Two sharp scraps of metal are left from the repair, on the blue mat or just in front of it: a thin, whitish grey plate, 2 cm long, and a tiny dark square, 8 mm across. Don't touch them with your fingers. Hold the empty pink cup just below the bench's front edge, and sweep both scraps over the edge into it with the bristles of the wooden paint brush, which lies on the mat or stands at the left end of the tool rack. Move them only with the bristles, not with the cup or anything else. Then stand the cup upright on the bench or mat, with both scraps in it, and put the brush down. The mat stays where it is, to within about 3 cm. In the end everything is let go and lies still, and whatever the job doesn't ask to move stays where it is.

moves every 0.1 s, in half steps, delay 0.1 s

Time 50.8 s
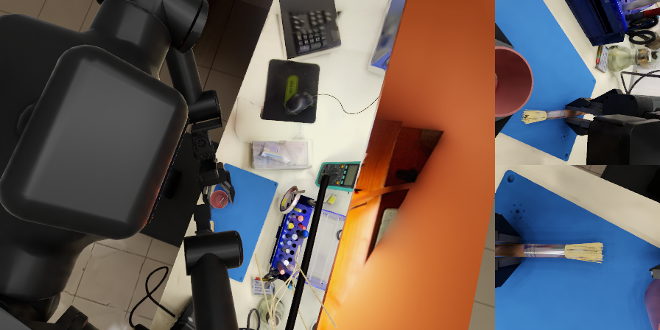C580 R475736218503599486599499517032e485621177 L481732255523550416404500474072e451655370

R502500500500500500506 L500500500500500500506
hold
hold
hold
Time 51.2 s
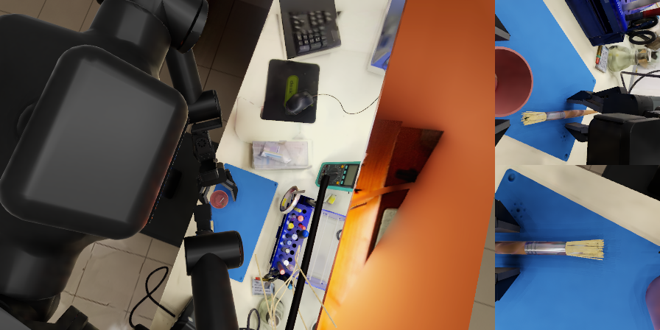C580 R475736218503599486599499517037e485620177 L481732255523550416404500474077e451655370

R500488500 L499490506
R500476500 L496480511
R500468502 L493476516
R502468500 L494476518
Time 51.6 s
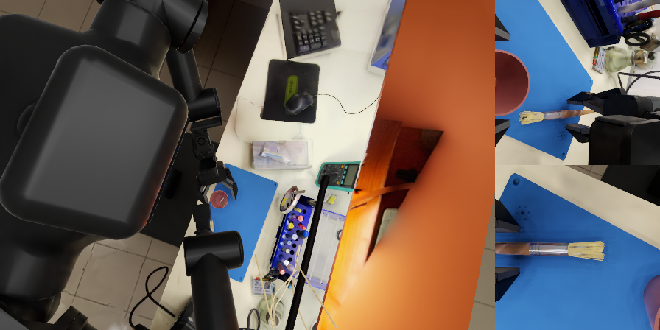C580 R475732218503599486599500517037e486619176 L480729256523549416404500474077e451653372

R502478500 L495484513
R502480500 L495484513
R500474500 L495478513
R500468500 L494474518
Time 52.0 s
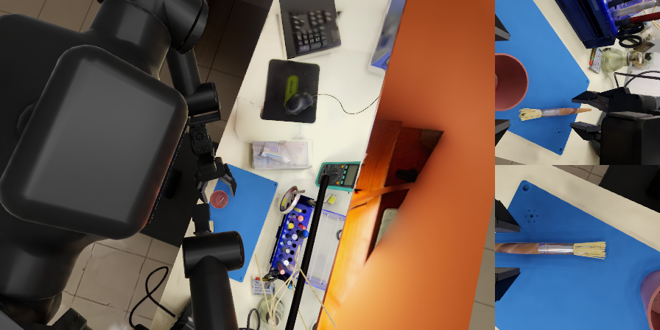C580 R475728218503599486599500517037e486616175 L480725258523549416404500474077e451650376

R502468500 L494474518
R502468501e508472500 L492476518
R502468501e511470502 L493476516
R504478501 L494484512
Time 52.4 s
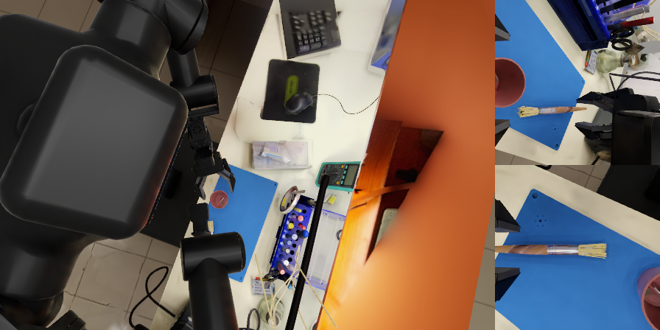C580 R475722218503599486599500516037e486613174 L479720261523549416404500473077e452647379

R502492500 L497494507
hold
hold
hold
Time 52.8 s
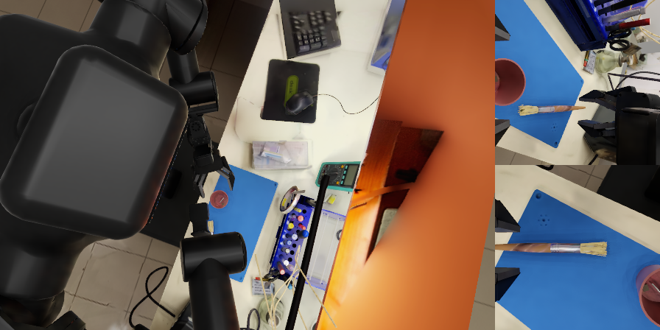C580 R475721219503599486599499517037e487610174 L479719262523549416404500474077e452645381

hold
hold
hold
hold
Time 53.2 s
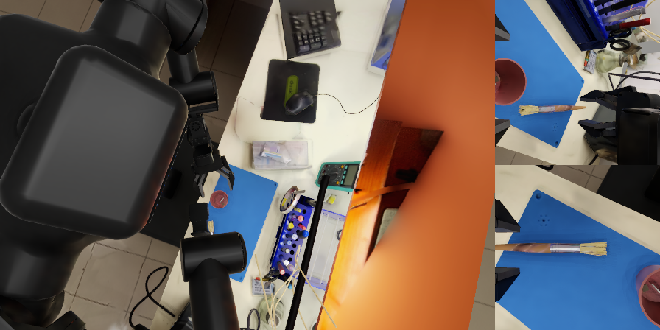C580 R475721219503599486599499517037e487610174 L479719262523549416404500474077e452645381

hold
hold
hold
hold
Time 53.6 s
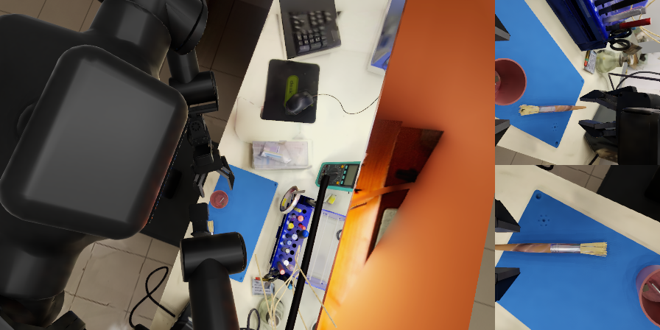C580 R475720218503599486599499517037e487610174 L479719262523549416404500474077e452645381

hold
hold
hold
hold
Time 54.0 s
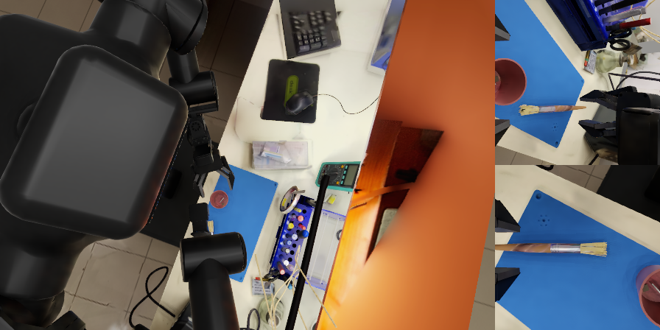C580 R475720218503599486599499517037e487610174 L479719262523549416404500474077e452645381

done
